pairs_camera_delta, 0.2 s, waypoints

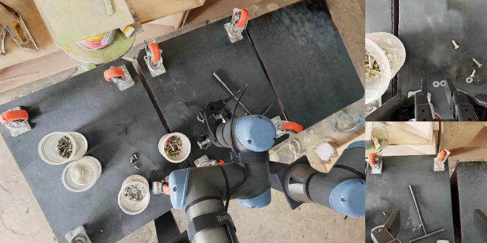R 462 -141 388, -42 -38 82, 87 -42 25, 88. L 88 46 700, -22 8 97, 83 -52 22, 25. Camera 829, 22 -7 -97

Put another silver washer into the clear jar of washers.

L: position x=+51 y=-3 z=+91 rotation rx=-3.3 ry=+1.1 rz=+15.0 grip=-1
